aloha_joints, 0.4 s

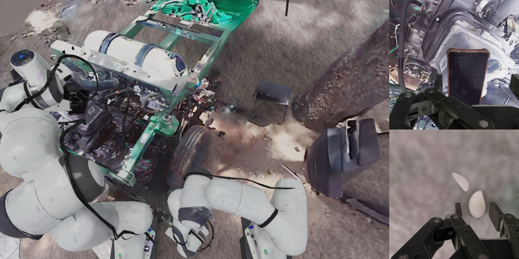R joints 75 79 7 -117 27 196 88, 77 72 27, 0 -2 -100, 62 78 -2, 41. L joints 0 -17 27 -125 5 126 21, 479 560 740, 27 7 -96, -6 100 5, 88. Camera -187 36 1528, 55 -2 -84, -3 -100 1
[-0.007, -0.294, 0.478, -2.186, 0.096, 2.201, 0.360, 1.00, 1.312, 1.372, 0.128, -2.037, 0.479, 3.428, 1.529, 0.47]

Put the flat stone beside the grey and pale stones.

[-0.007, -0.294, 0.478, -2.186, 0.096, 2.201, 0.360, 1.00, 1.316, 1.418, 0.120, -1.986, 0.469, 3.435, 1.524, 0.48]
